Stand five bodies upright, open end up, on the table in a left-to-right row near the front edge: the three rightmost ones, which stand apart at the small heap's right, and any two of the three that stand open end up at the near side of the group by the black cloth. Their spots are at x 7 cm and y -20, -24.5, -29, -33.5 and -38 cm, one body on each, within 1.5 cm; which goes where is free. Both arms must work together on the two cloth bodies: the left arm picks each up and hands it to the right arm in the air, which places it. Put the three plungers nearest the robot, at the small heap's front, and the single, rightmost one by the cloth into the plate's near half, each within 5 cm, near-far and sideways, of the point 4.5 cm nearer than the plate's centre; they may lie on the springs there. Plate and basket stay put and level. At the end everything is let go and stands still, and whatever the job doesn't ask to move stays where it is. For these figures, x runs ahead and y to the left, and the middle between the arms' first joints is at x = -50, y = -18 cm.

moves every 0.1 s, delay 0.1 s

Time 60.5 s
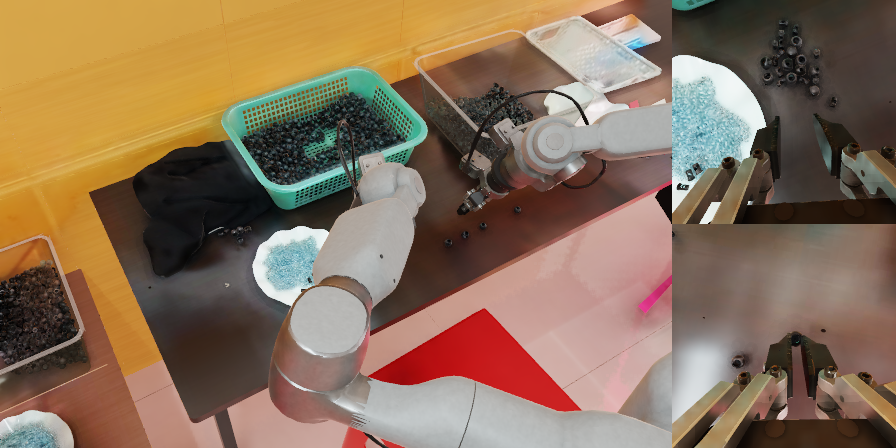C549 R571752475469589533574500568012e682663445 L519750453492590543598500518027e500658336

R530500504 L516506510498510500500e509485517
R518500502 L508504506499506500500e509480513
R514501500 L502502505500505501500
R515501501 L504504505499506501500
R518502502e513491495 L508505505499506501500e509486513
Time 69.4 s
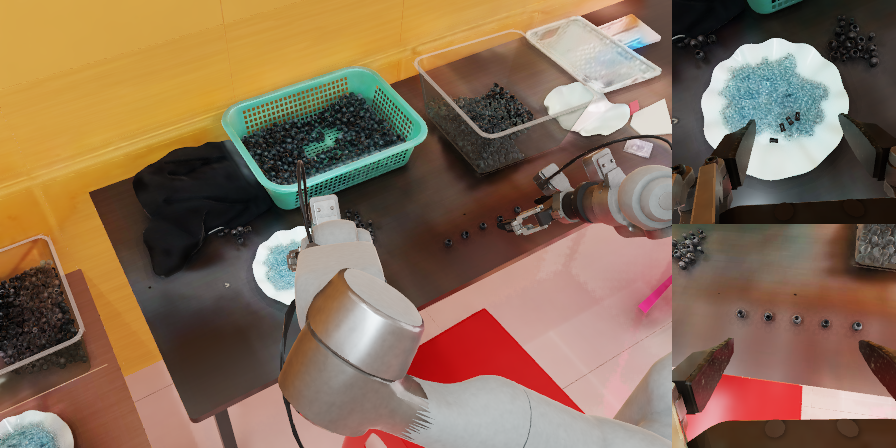C549 R588734458457572554579500562100e704650438 L496741432487580559598501520083e507625315

L506490493503497500517
L504493494503496500506
L502493494504496500500
L504494494503497500500
L503494494503496500500
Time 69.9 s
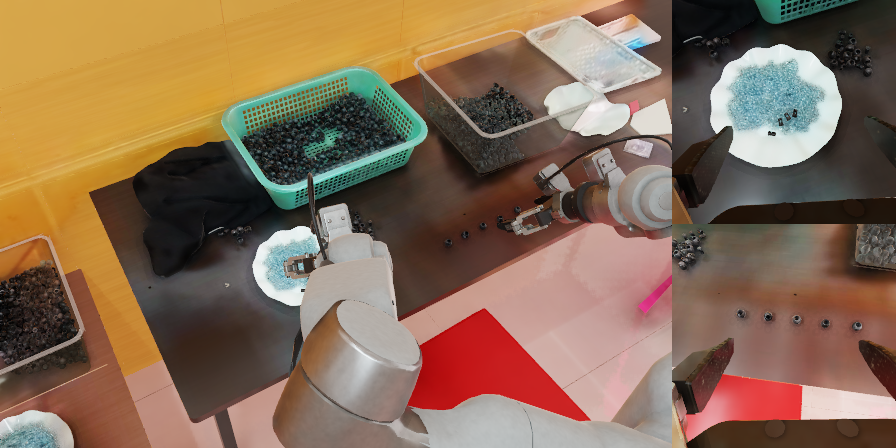C549 R588734458457572554579500562100e704650438 L498737429483577562597501526100e506626309

L503494495504496500500
L503496495503497500500
L503498497
L502499500
hold
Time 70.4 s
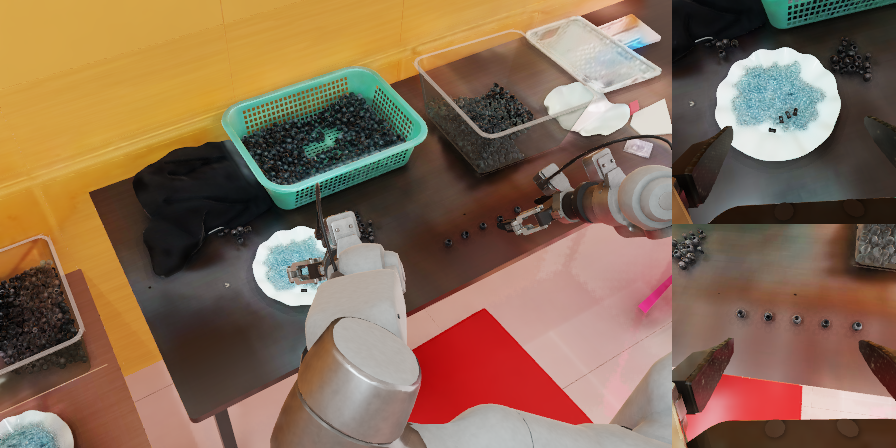C549 R588734458457572554579500562100e704650438 L499736427479574564595500531100e506626305

hold
hold
hold
hold
hold
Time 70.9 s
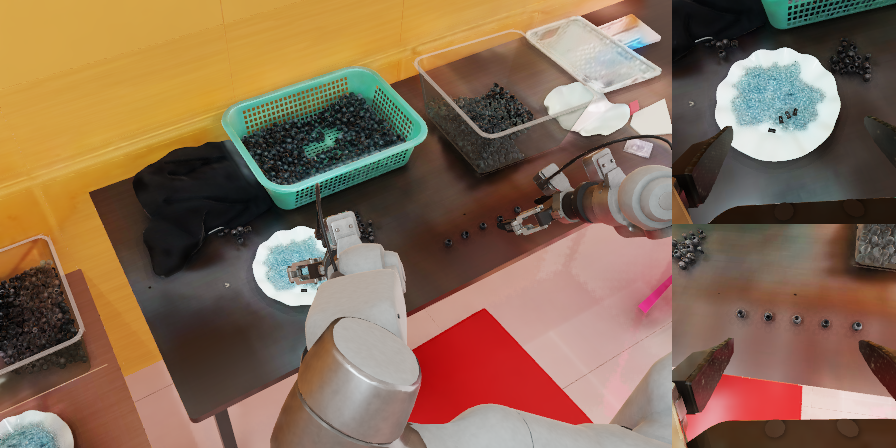C549 R588734458457572554579500562100e704650438 L499736427479574564595500531100e506626305

hold
hold
hold
hold
hold
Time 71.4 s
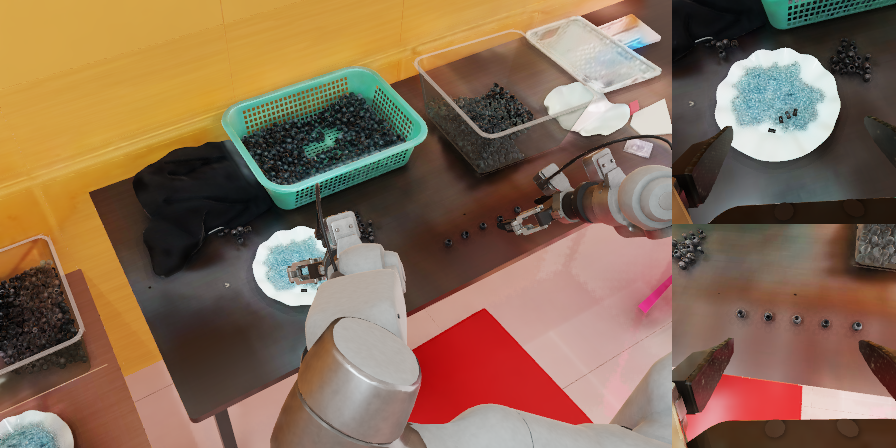C549 R588734458457572554579500562100e704650438 L499736427479574564595500531100e506626305

hold
hold
hold
hold
hold
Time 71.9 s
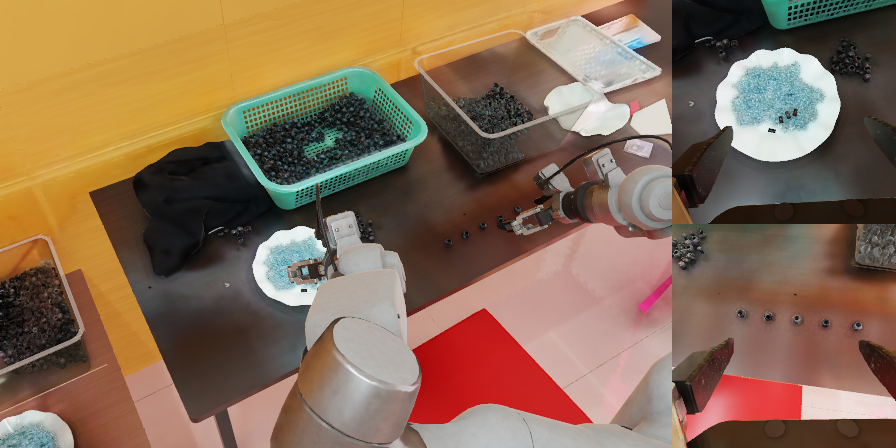C549 R588734458457572554579500562100e704650438 L499736427479574564595500531100e506626305

done
